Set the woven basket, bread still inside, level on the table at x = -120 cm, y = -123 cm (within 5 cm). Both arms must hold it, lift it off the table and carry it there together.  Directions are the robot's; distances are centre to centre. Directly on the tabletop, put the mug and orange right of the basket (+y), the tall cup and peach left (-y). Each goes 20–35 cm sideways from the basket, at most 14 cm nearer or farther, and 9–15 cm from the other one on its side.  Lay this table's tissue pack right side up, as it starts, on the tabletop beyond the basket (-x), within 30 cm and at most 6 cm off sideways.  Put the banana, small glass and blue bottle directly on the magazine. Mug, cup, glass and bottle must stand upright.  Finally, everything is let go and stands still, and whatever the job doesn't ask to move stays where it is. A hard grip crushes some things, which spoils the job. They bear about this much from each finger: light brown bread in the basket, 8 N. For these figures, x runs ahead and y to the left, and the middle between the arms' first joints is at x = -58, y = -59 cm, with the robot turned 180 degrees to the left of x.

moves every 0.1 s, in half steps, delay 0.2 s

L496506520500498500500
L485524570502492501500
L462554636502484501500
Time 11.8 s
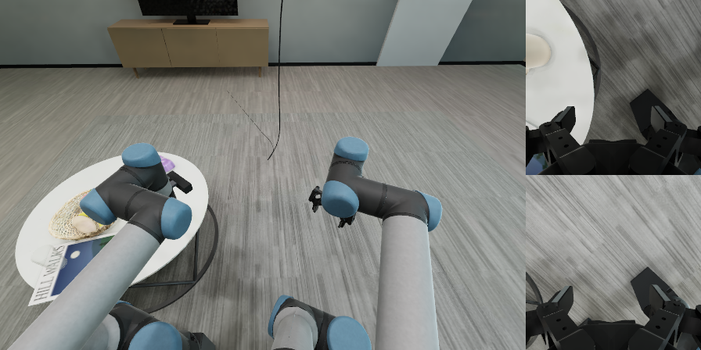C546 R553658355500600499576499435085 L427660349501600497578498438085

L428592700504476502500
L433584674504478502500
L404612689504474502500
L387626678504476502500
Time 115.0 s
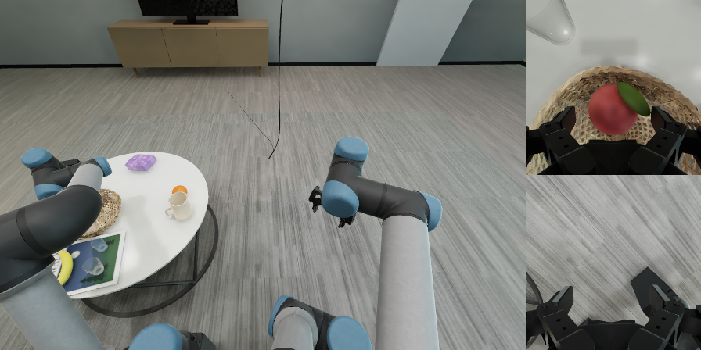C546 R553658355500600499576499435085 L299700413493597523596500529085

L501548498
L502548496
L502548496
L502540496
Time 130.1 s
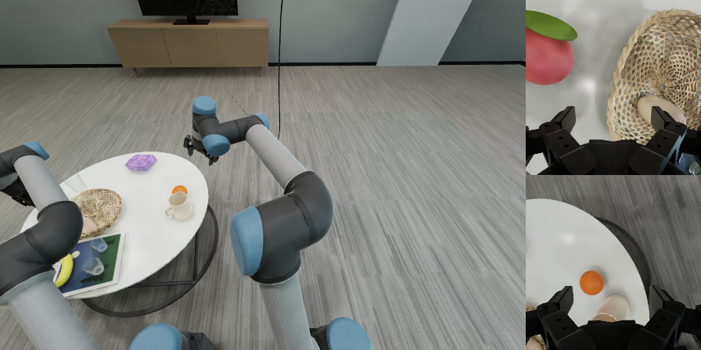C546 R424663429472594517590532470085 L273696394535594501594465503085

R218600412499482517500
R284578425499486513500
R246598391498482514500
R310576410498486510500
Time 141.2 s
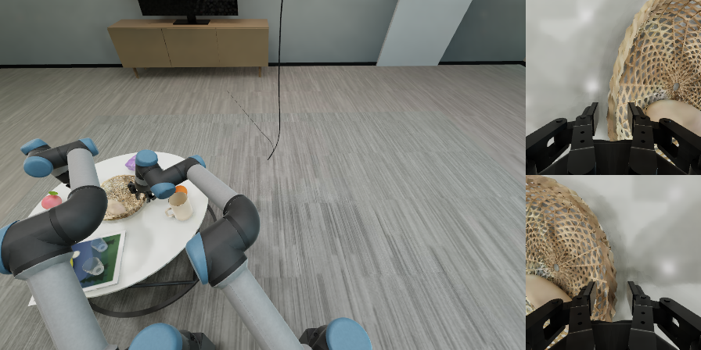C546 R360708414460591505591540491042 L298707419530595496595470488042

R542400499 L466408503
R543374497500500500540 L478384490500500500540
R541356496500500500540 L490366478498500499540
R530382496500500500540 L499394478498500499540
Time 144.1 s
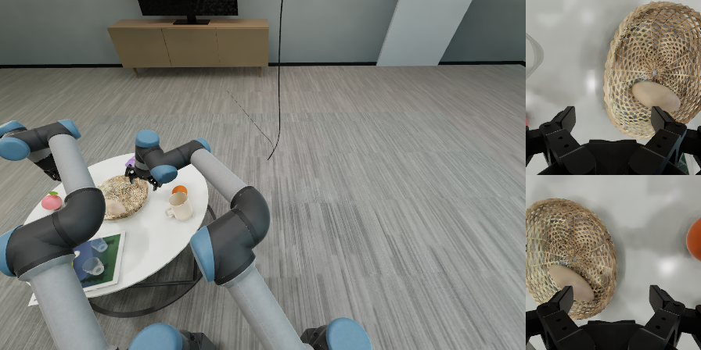C546 R369686414460591505591541491085 L294685417530595496595469489085

hold
hold
hold
hold
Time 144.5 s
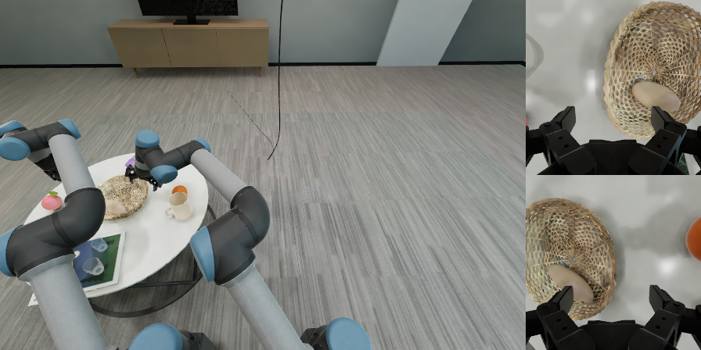C546 R369686414460591505591541491085 L294685417530595496595469489085

hold
hold
hold
hold
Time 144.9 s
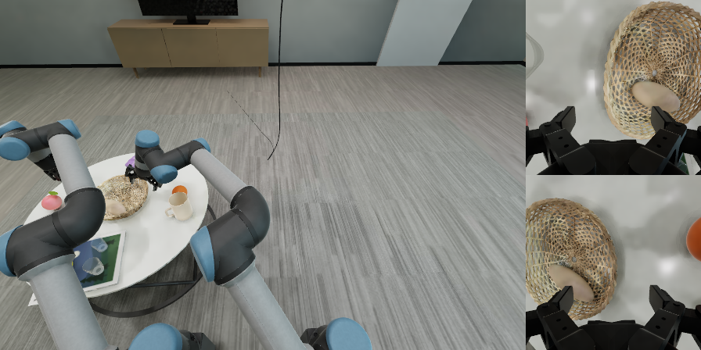C546 R369686414460591505591541491085 L294685417530595496595469489085

hold
hold
hold
hold
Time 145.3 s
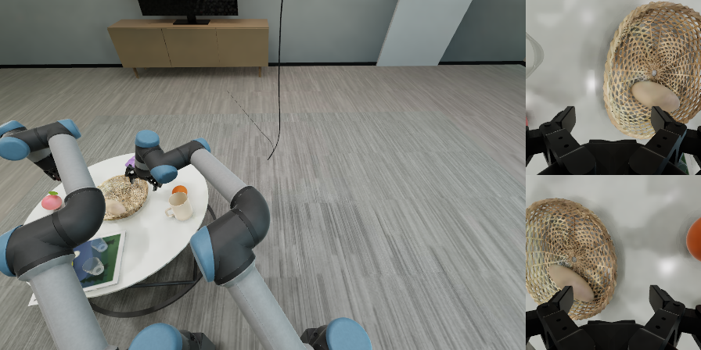C546 R369686414460591505591541491085 L294685417530595496595469489085

done
